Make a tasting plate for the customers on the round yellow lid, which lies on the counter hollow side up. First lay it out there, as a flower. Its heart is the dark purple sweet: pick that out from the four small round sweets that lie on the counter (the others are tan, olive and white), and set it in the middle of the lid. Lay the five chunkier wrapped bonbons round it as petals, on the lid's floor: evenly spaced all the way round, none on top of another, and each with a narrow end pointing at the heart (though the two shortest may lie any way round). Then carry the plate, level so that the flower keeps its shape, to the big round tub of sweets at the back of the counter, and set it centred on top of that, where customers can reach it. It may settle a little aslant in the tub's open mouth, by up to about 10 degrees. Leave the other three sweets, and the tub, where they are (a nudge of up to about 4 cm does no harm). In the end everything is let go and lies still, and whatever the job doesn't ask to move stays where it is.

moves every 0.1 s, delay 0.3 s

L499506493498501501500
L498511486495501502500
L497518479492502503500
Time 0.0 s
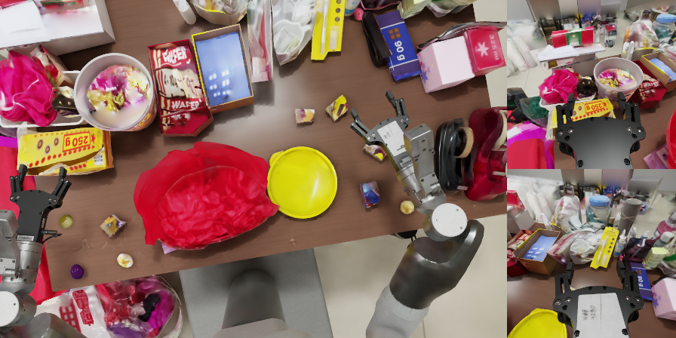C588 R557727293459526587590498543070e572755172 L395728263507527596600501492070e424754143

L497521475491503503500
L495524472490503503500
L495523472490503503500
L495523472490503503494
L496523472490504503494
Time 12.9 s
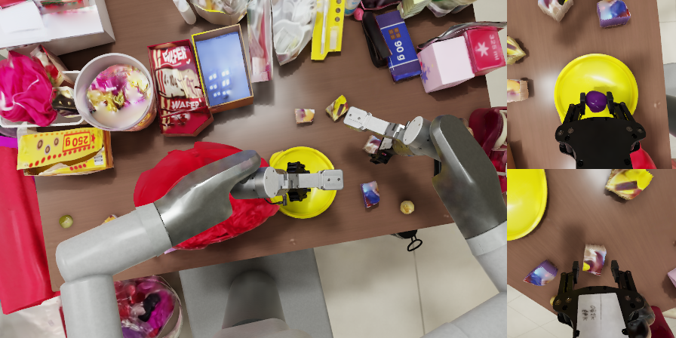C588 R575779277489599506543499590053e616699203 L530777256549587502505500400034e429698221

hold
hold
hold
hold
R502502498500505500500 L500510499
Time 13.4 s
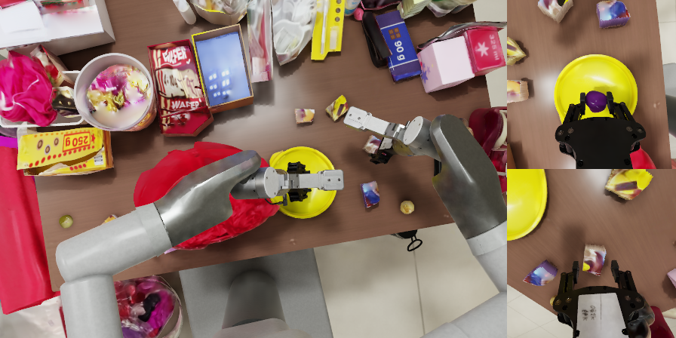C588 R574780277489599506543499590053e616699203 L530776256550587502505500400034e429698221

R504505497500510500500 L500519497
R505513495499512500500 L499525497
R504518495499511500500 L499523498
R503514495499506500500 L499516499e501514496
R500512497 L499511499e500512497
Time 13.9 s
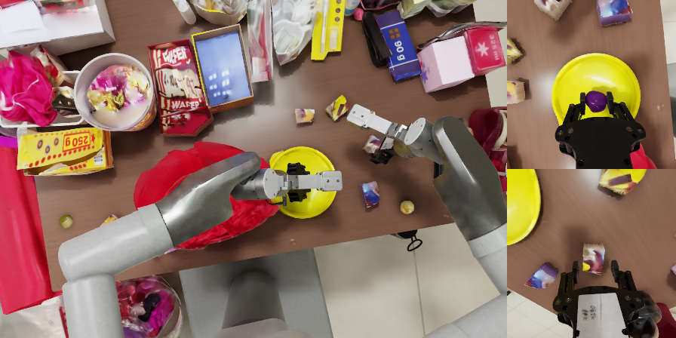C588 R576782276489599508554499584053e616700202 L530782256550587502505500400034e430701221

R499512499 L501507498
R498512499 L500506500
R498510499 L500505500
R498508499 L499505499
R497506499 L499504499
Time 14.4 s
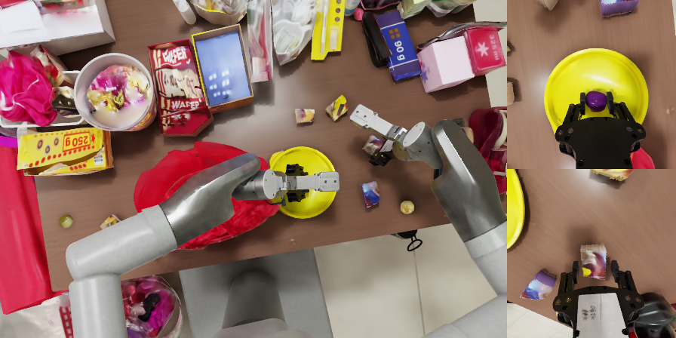C588 R577788275490599508558500581053e616702201 L530787256550587503505500400034e431705220

R497506500500500500492 L500504499
R498507500500500500492 L500505499
R498507499500500501495 L500506499e499509497
R498505499 L499505499e499508497
R498502499500500500460 L500502498499500499514
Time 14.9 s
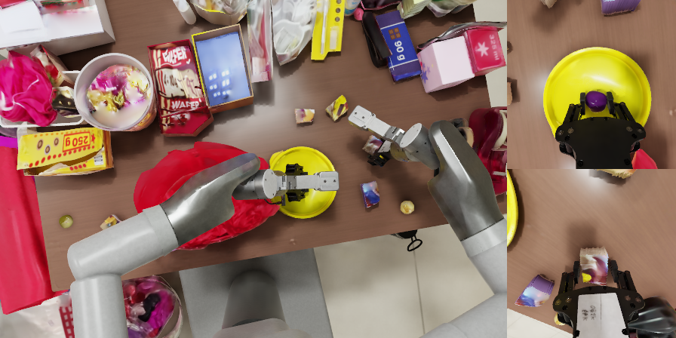C588 R577791275490599508558499581047e616703202 L530789256550587502505500400034e431706219

R498501500500500500460 L499500500500500499509
R497501500499500500467 L499500500500500500506
R497501500499500500467
R498501499500500500467
hold
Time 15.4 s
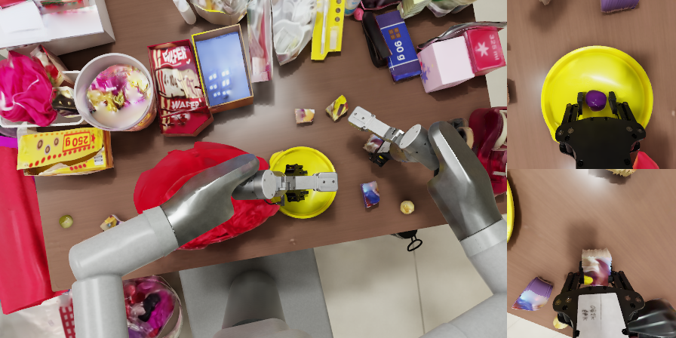C588 R577792275490599508558499581033e616704202 L530790255550586502504500400043e431708219

hold
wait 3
L500492500
L500483500
L501471500
L500465500
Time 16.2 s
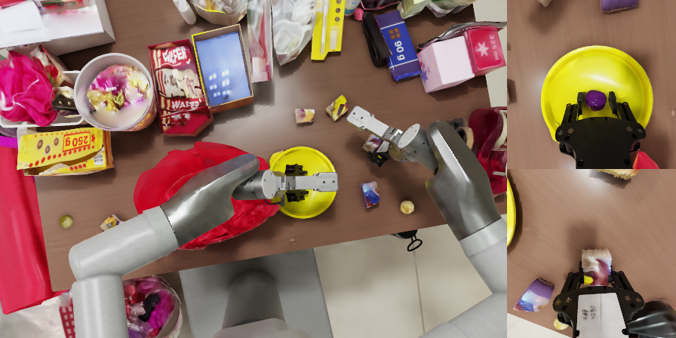C588 R577792276490599508558499581033e615704202 L530789255550587502505500400043e430707219

L494464499500499500500
L488466498e483491498
L481471497499497501500e478494495
L477475495499496501500
L474477496499496501500
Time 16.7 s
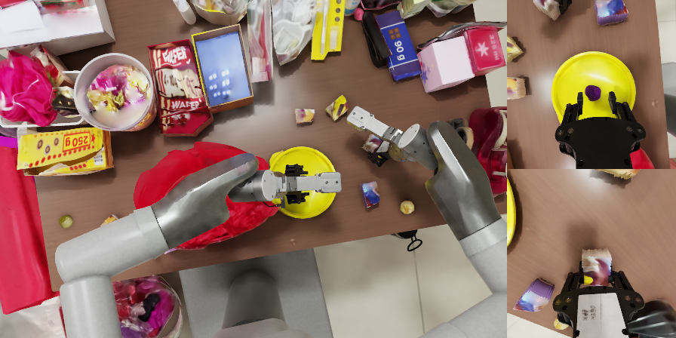C588 R577792276490599508558499581033e615704202 L527774255549587503505500400043e425701219

L472477496499495501500
L471478495499495501500
L471480494500495502500
L470482495500495502504e475481490
L470484494499495501500e475478489
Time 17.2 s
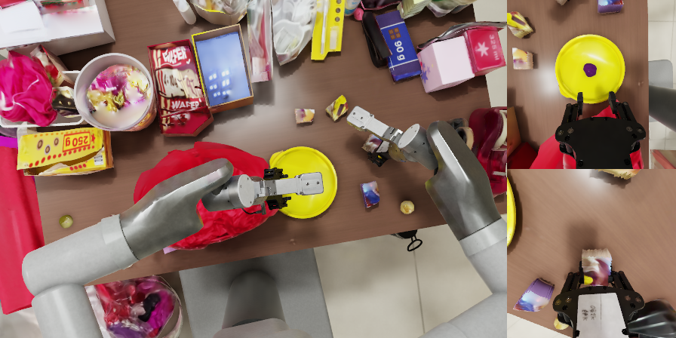C588 R577792276490599508558499581033e615704202 L512761252545589504515497401043e412696215

L466488496500495503500
L465490494499495503500
L466491493499494502500
Re500495502 L466492494499494502500
R500492500e502491501 L466494493499495502500e477480480
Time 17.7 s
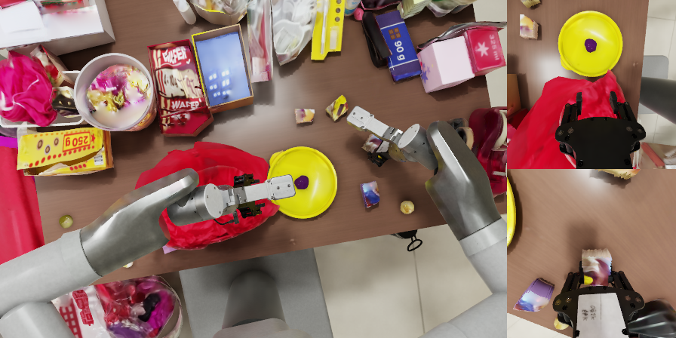C588 R577792276490599508558499581033e616704202 L497755249542591506523496403046e400690209

R500484500 L466494493499494502500e478477479
R500472503 L463496495500494503500
R500465504 L464498493500494502500
R493466500502497500490 L464500493499494502505
R485470496502495500490 L465501493499494502505e483484475
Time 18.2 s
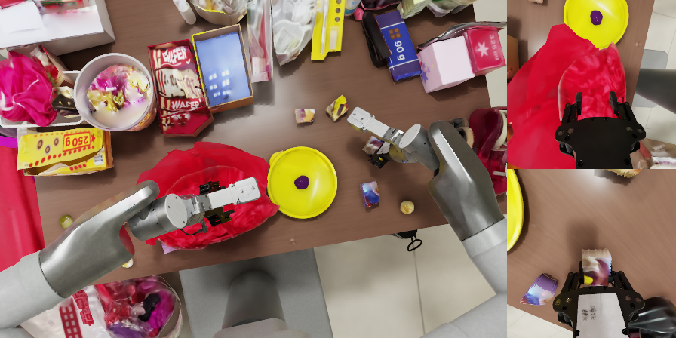C588 R576788274490599506558501581033e616701202 L480752245537592509533495406046e389683199

R477481490501493500490 L465502492499494502500e485483475
R474490487501491500490 L463502493500494503500
R472496485501490501490 L465504493500494503500
R471497484501491501490 L466506492499494502500
R470497484501491500490 L467509491499494502500
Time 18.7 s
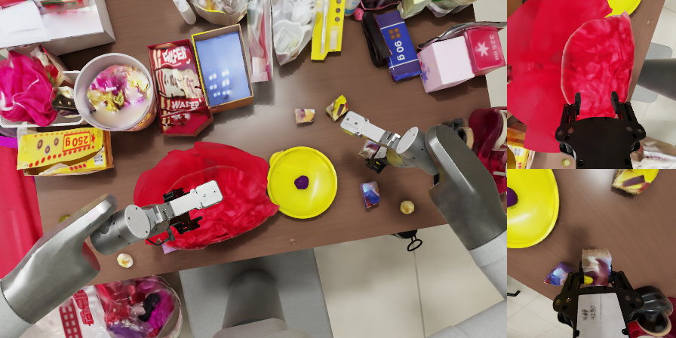C588 R569777269490599505551500586033e617697201 L462753242533594511543496410050e380678186

R469497483501490500490 L467510492500494502500e490495474
R469497484501490501490 L468511492499494501500e492495474
R470497484501491501490 L466512493499494502500
R470497484501491501490 L468514492499494501500
R470497485501490501490 L470515492500494501500
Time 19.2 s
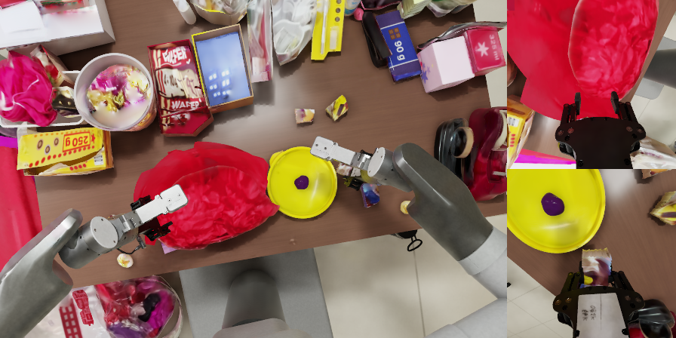C588 R554776260489599504536500593033e616698203 L444757239528595514553497415050e375678173

R475497488501492501490 L470517492500494501500
R480497491501494500490 L471518492499494501500
R489497497501497500490 L471520491499494501500
R495497502 L474519492499495501500
R499497504 L484513494499497500500
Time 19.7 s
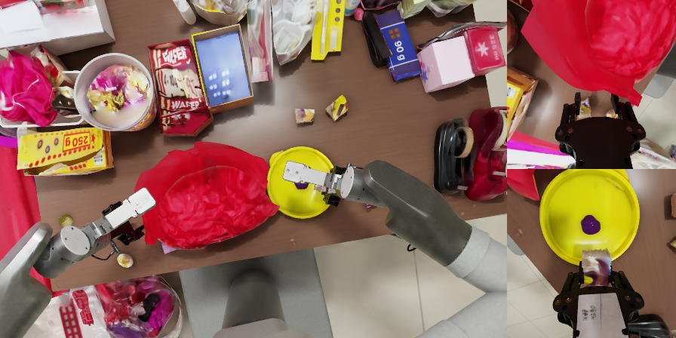C588 R542776251488599502523501597033e614701206 L428765236523596516561499421050e372680162

R499498503 L487511496499498500500
R499498503 L487512496500497501500
R499498503 L487511495500497501500
R499498503 L490509496
R499498502 L493507497499499500500
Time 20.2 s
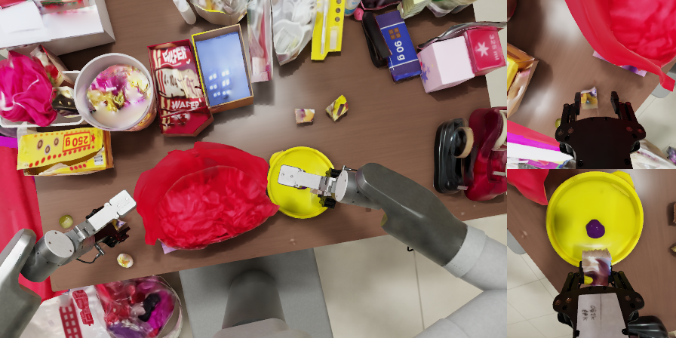C588 R541776251488599502522501598033e614701207 L418772234520596518566500425050e371682157

L495506497499498500500
L495505498
L495505498
L495506498
L495506497500499500500
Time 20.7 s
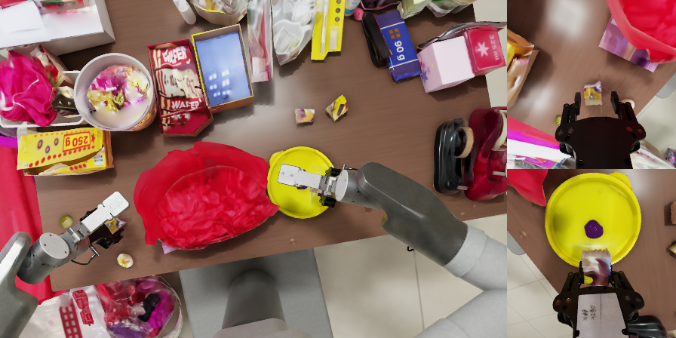C588 R541776252488599503522500598033e614701207 L415775233519596518567500426050e371682155

L496505497
L498503498
Re501495501
Re501495501
R502500501
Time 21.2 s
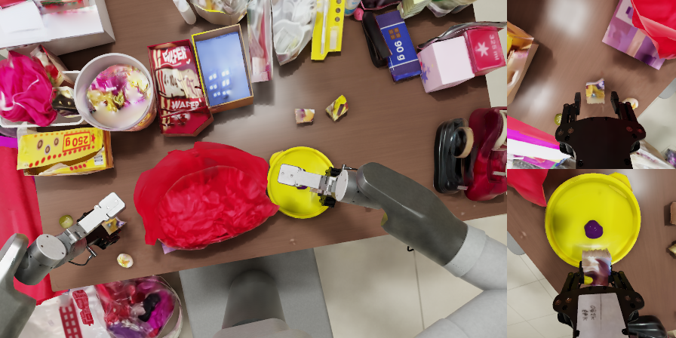C588 R541775252488599503522500598033e614700207 L413777232519596518568500427050e371683154

hold
hold
hold
hold
hold
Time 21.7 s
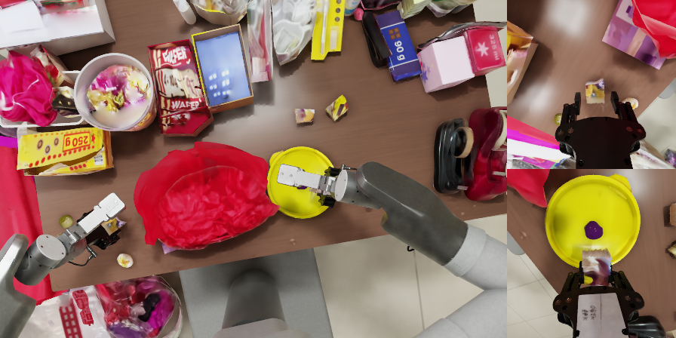C588 R540775252487599503522500598033e614700208 L413777232519596518568500427050e371683154

hold
R501503502500495500490
R501506504500490500490
R502513505500488500490
R500517505500487500490
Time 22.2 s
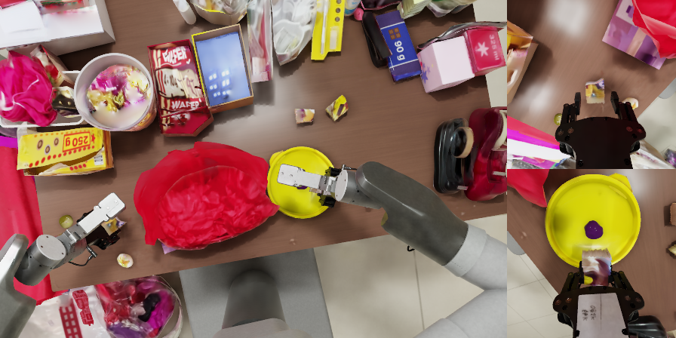C588 R540776252487599502519500598033e613699208 L413777232519596518568500427050e371683154

R500513501500492500490
R499511500
R499512499
R499512498
R498510498
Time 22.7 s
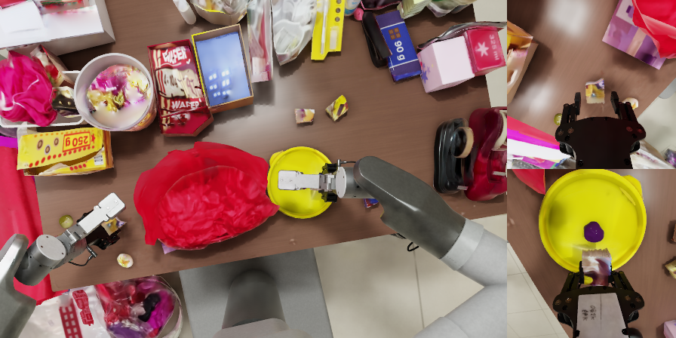C588 R541782255487599502503499600033e613699209 L413777232519596518568500427050e371683154

R498509498
R498506498
R499506498
R498507499
R498508499
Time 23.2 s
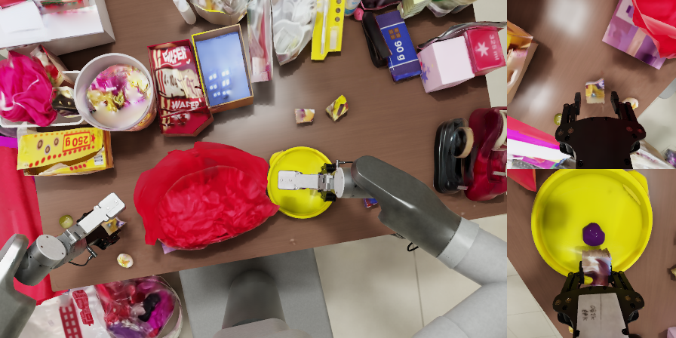C588 R541786254487599501503499600033e612701209 L413777232519596518568500427050e371683154

R498506498
R499503498499500500514
R498501499499500500509
R498500499500500500506
hold
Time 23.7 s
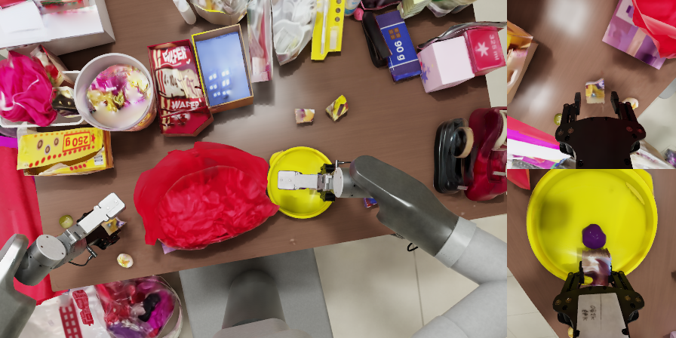C588 R541789254487599501503499600034e612702210 L413777232519596518568500427050e371683154

hold
hold
hold
hold
hold
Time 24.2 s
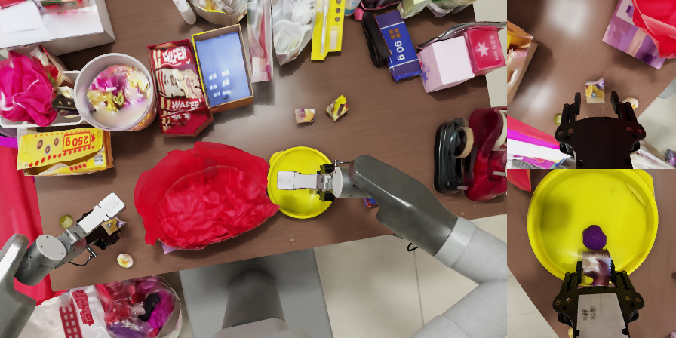C588 R541789254487599501503499600041e612701210 L413777232519596518568500427050e371683154

hold
R500492500
R500483500
R501473503
R501467504
R498470514
R496475523501500502500
R493486531501500503500
R492496535501500503500
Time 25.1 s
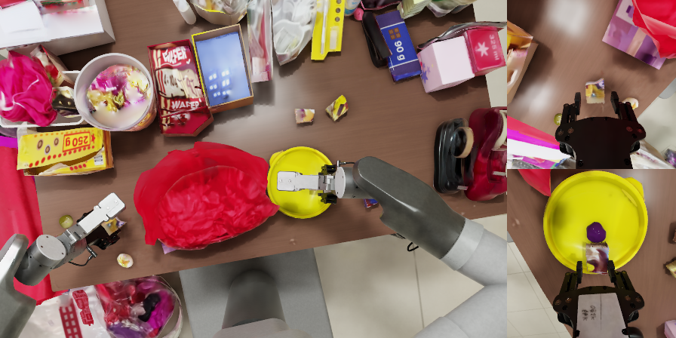C588 R540777255487599500503500600041e612699211 L413777232519596518568500427050e371683154

R491501535500500503500
R492502535
R492502535501500503500e484496519
R491502535501500503500e484495519
R494501536501500502504
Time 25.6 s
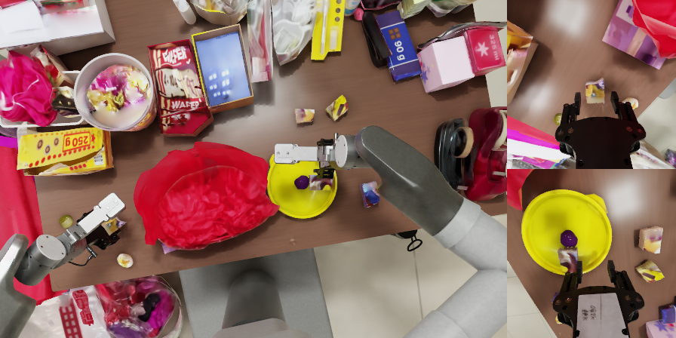C588 R537774271482598500503500600041e606699218 L412777232519596518568500427050e371683154

R492501532
R496501520
R496501517500500501500
R497502517500500502500
R497501516e490494509
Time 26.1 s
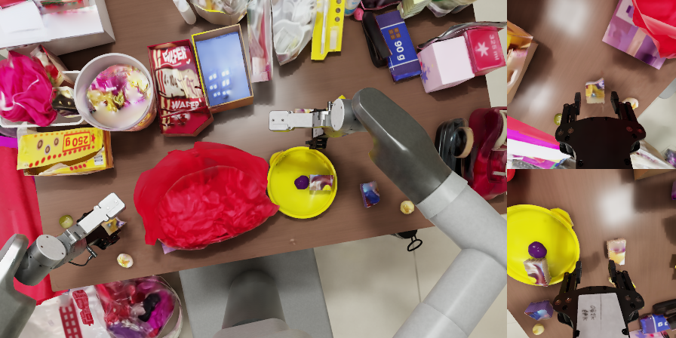C588 R532775287478597501502500600045e598698227 L412777232519596518568500427050e371683154

R497500513e491492508
R499500511501500500500
R499500509
R499500508
R499500507500500501500
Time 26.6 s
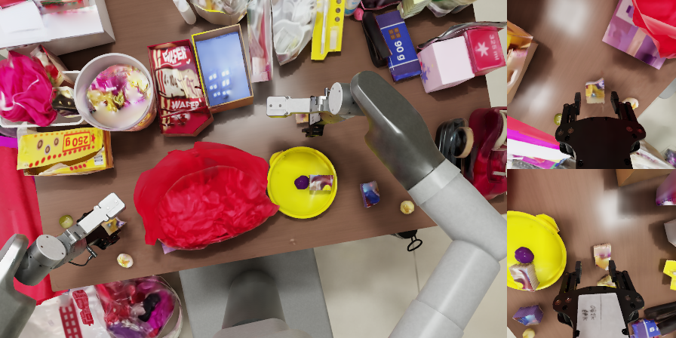C588 R531776293476597501503500600045e594697230 L412777232519596518568500427050e371683154

R499500507
R499500507e494491505
R498500506e495490505
R502499505
R501499502
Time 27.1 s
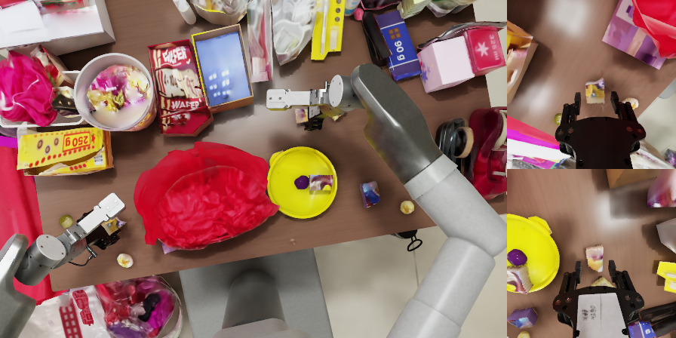C588 R529776296474597500503500600045e592697231 L412777232519596518568500427050e371683154

hold
hold
R502512499500498500500
R503521498500497501500
R504519496
R502516498
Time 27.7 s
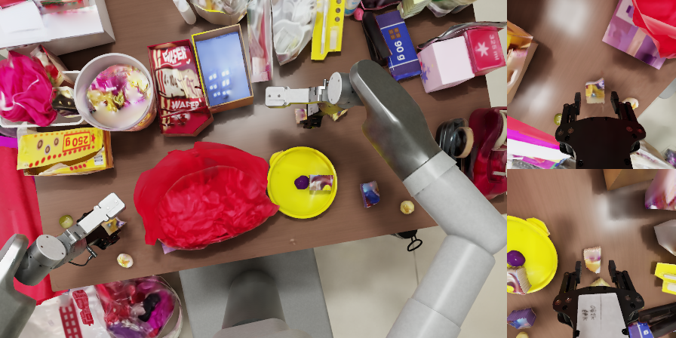C588 R530777297474597501502499600045e590696232 L412777232519596518568500427050e371683154

R501515500
R500515499
R500511499
R500509499
R501508499
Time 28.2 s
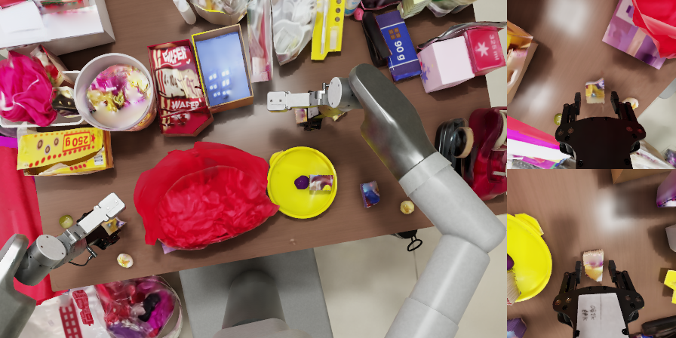C588 R531786297474597501500499600045e590699232 L412777232519596518568500427050e371683154

R501508499
R500506499e497497502
R500506499500499499494e497497503
R502506501500499499494
R500504501
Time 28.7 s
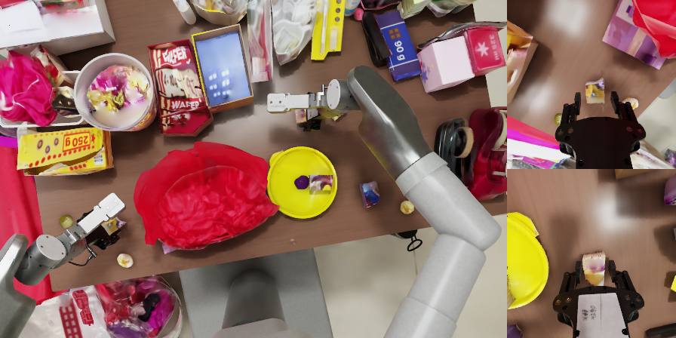C588 R530789296473596500501500600045e588700233 L412777232519596518568500427050e371683154

R500503500500500500460
R500501499500500500460
R500501499500500500472
R500501499500500500472
R501501499500500500472
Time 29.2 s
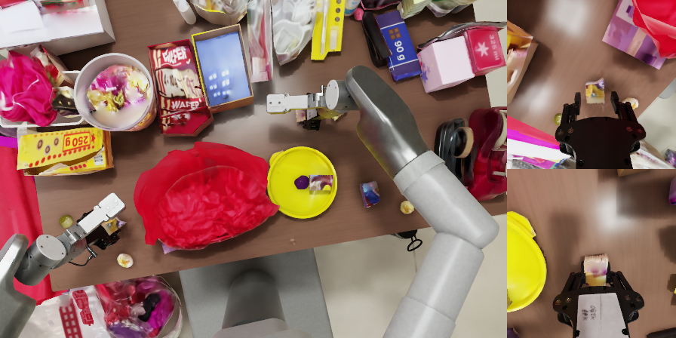C588 R531791297474597500500500600028e588700233 L412777232519596518568500427050e371683154

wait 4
R501492500
R501483500
R499471502
R499464502
R495466494501506500490
R493471486501511499490
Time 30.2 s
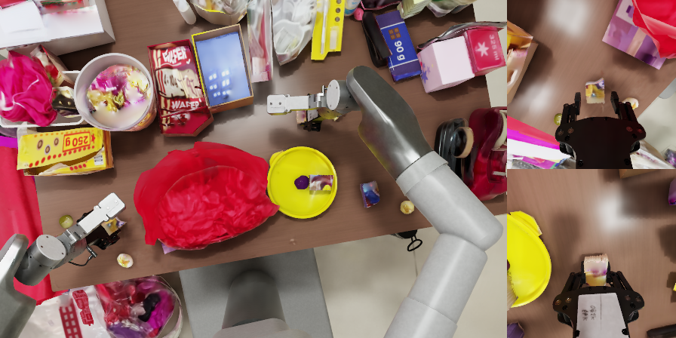C588 R531786295474597499500501600028e590698232 L412777232519596518568500427050e371683154

R489483475501513500490
R488491471501515500490
R488497466500516500490
R487498467500516500490
R487498466500516501490
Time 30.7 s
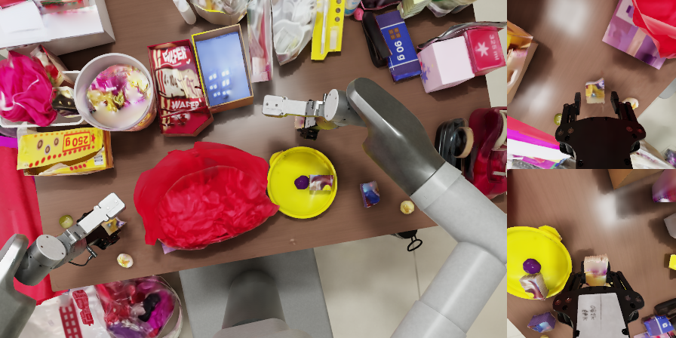C588 R528775286477597505521500598028e597695228 L412777232519596518568500427050e371683154

R487498466500516501490
R490500467501516500490
R491502466501518500490
R495502473500513499490
R496512478499509499490
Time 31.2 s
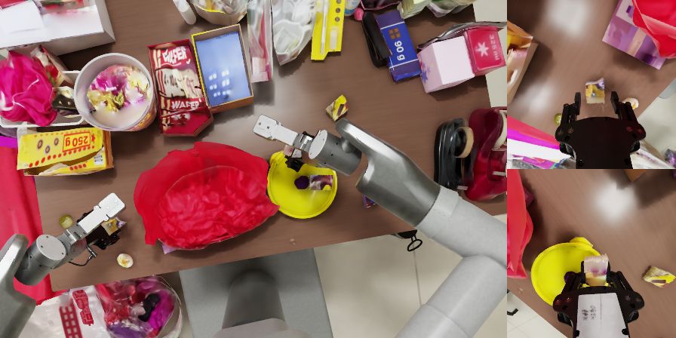C588 R521775271477597512548500588028e602699223 L412777232519596518568500427050e371683154

R496518486500505500490e500491503
R496518491500504501490e499486505
R501513498
R500511500
R499509501
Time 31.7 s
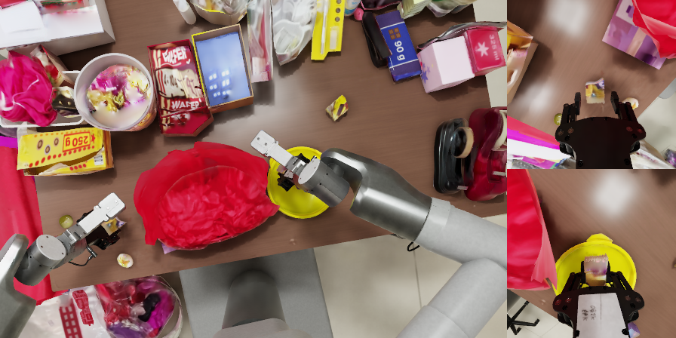C588 R519782262480597515561500579028e603700221 L412777232519596518568500427050e371683154

R498508501
R498507501e496493505
R498505501e497490506
R499502503
R498503503
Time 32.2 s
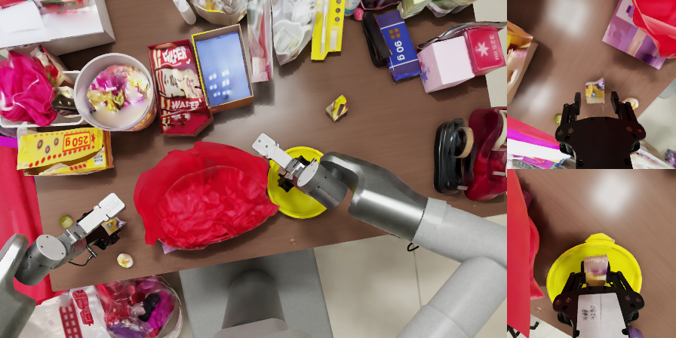C588 R519787261480597515562501579028e602700222 L412777232519596518568500427050e371683154

R498505502
R499503501
R499500501500500500514
R499500501500500500509e498494503
R499500501500500500506e498494503
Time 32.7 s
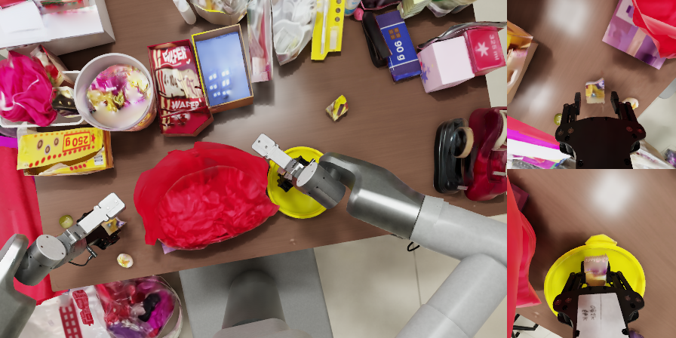C588 R519789262480597516561500579029e601698224 L412777232519596518568500427050e371683154

R498498503
R498498502
hold
hold
hold
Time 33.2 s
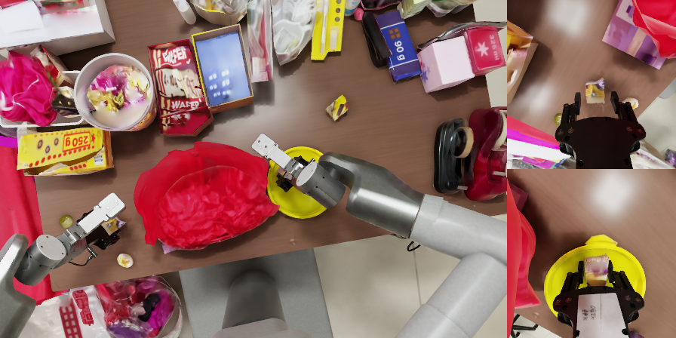C588 R519789262480597516561500579036e601697224 L412777232519596518568500427050e371683154

hold
hold
hold
R499491500
R500482500
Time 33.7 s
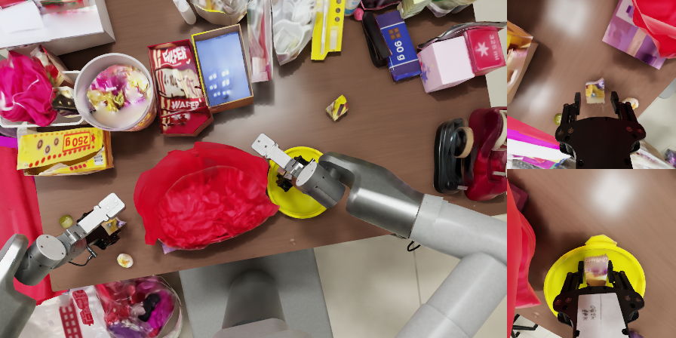C588 R519789262480597516561500579036e601696224 L412777232519596518568500427050e371683154

R501471502
R502466504501499500500
R507470511502492499500
R513476517502487497500
R518488521501485496500e499476503
R518496523501483496500e495472506
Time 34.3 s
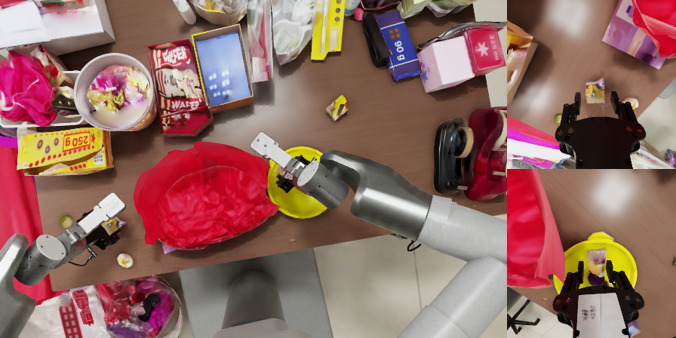C588 R520776263479597514556500583036e602691224 L412777232519596518568500427050e371683154

R521500524501483495505
R520501523501483496505
R520501523500483496505
R520501523500483496500
R520501523501482496500
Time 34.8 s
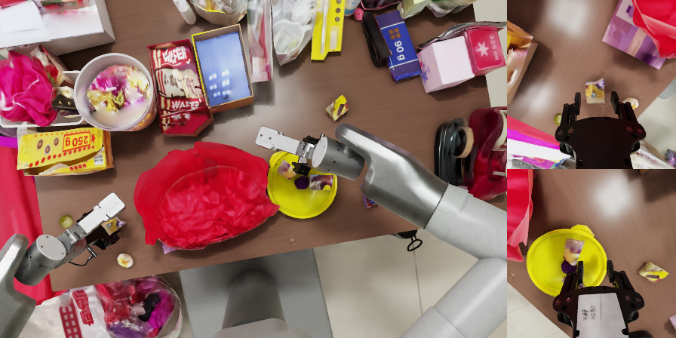C588 R528774273482598509526496596040e600681226 L412777232519596518568500427050e371683154

R520502522500482497500
R519502522500482497500
R520502523500483497500
R519502522499482498505
R519502523500482498505
